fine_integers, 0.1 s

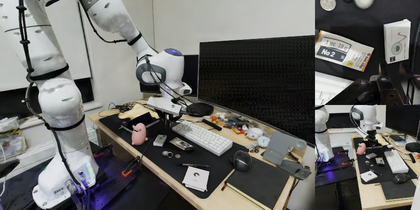R 360 -180 137, 18 23 -96, -19 96 19, 19. Camera -214 -557 488, 75 56 -35, 59 -81 -4
36045,-18038,13704,-2459,29122,3122,1941

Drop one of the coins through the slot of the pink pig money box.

35390,-19277,12659,-762,29690,2782,1955
